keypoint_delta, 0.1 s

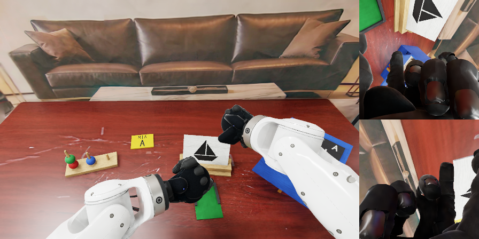R 190 452 401, 41 89 19, 37 3 -93, 23, tips -52 -138 167, -25 -166 160, -30 -151 102, -14 -149 95, -3 -130 70. L 45 495 272, 23 92 31, 79 -37 49, 40, tips -33 130 203, -15 171 193, -1 133 118, 2 131 100, 14 126 83. Camera 616, 0 68 73, 100 0 0

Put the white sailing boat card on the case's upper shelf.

R475495531498509476490503464r500500500 L500500500497502498504498502t500499500i500500500m500500500l500500500
